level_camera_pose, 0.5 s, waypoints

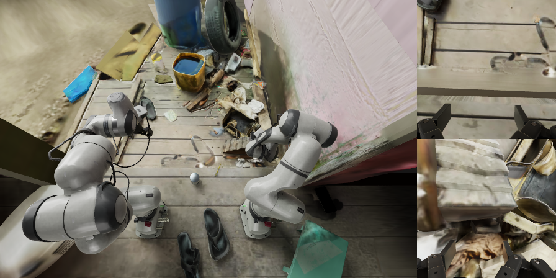R 368 1247 595, -6 93 35, 12 -34 93, 69. L -380 928 480, -1 100 0, 100 1 1, 88. Camera 1167, 0 89 45, 100 0 0
R592812399494593535512466593069 L405732370499600500600501501088

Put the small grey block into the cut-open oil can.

R592829406493593536512465593070 L405732370499600500600501500088
